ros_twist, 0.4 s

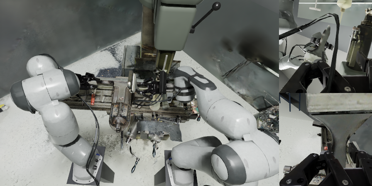R 343 -3 350, 9 95 -28, 98 -3 19, 36. L 391 260 315, -8 -99 -10, 98 -6 -19, 60. Camera -187 -17 1118, 54 1 -84, 5 -100 2

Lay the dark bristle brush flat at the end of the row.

right_twist: {linear: {x: 0.047, y: 0.244, z: 0.005}, angular: {x: 0.67, y: 0.55, z: -0.24}}
right_gripper: {position: 0.000}
left_twist: {linear: {x: -0.030, y: -0.162, z: 0.008}, angular: {x: -0.23, y: -0.17, z: -0.24}}
left_gripper: {position: 0.059}
